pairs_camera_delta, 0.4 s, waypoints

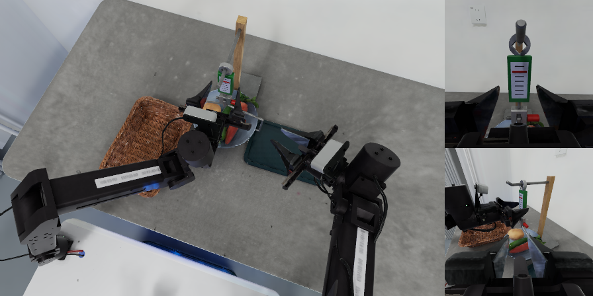R 126 -25 566, -71 -57 41, 68 -69 23, 32. L 4 -139 616, 30 -92 26, 95 28 -11, 65. Camera 805, 0 -30 -95

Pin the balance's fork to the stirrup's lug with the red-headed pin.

R: position x=+0 y=+0 z=+0 rotation rx=+0.0 ry=-0.1 rz=+0.0 grip=+1 | L: position x=-1 y=+5 z=+9 rotation rx=-1.0 ry=-2.1 rz=+0.6 grip=+1
